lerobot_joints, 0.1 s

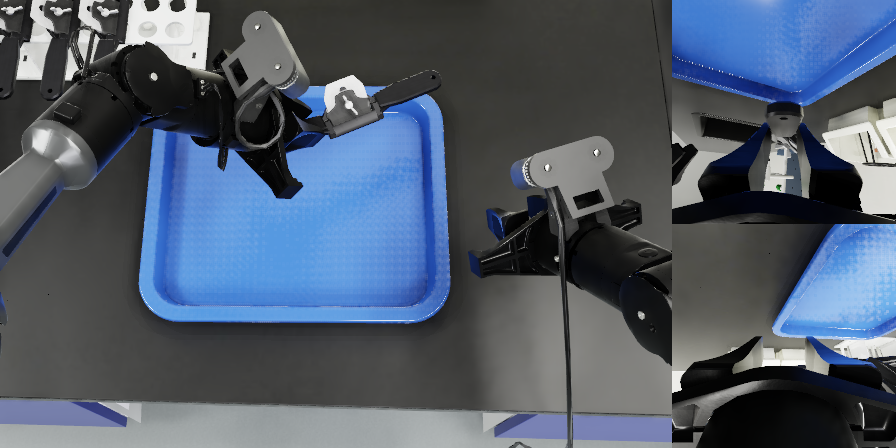R joints 24 68 -41 8 29 1, 274 -172 140, 58 31 -75, -35 93 11, 38. L joints -23 106 -77 -44 44 65, 373 34 131, 26 -67 -70, 90 43 -8, 23. Camera -3 0 846, 35 0 -94, 1 -100 0
{"right_j1.pos": 24.3, "right_j2.pos": 68.1, "right_j3.pos": -40.7, "right_j4.pos": 7.8, "right_j5.pos": 29.3, "right_j6.pos": 0.6, "right_grip.pos": 44, "left_j1.pos": -22.6, "left_j2.pos": 105.7, "left_j3.pos": -76.5, "left_j4.pos": -43.9, "left_j5.pos": 43.9, "left_j6.pos": 64.8, "left_grip.pos": 27}

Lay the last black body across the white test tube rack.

{"right_j1.pos": 24.0, "right_j2.pos": 67.9, "right_j3.pos": -38.1, "right_j4.pos": 5.3, "right_j5.pos": 23.9, "right_j6.pos": -3.5, "right_grip.pos": 45, "left_j1.pos": -22.6, "left_j2.pos": 105.7, "left_j3.pos": -76.5, "left_j4.pos": -43.9, "left_j5.pos": 43.9, "left_j6.pos": 64.8, "left_grip.pos": 0}
